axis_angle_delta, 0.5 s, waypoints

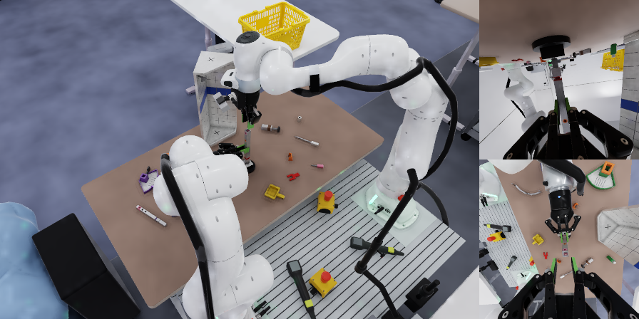R 426 16 276, -1 2 -100, 99 -14 -2, 37. L 431 27 130, -9 -99 -6, 100 -9 1, 18. Camera -274 578 1171, 50 -38 -78, -60 -80 0

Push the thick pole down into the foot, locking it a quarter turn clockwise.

right position: 0.3 -0.3 -4.8; rotation: -0.54 -0.30 0.78 2.3; gripper: 3.8
left gripper: 0.0
